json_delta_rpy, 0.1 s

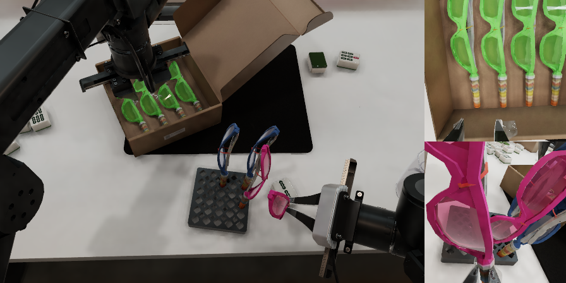R 269 -116 82, 39 88 -26, 89 -28 37, 9. L 461 116 115, 13 3 -99, 39 -92 2, 22. Camera 72 3 603, 51 -1 -86, -1 -100 0

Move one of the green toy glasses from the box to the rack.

{"right": {"position": {"x": -2.9, "y": 6.8, "z": -1.9}, "rotation": {"roll": 0.7, "pitch": 0.0, "yaw": 1.6}, "grip": 0.00}, "left": {"position": {"x": 0.3, "y": 0.2, "z": 0.0}, "rotation": {"roll": 0.0, "pitch": -0.1, "yaw": 0.2}}}
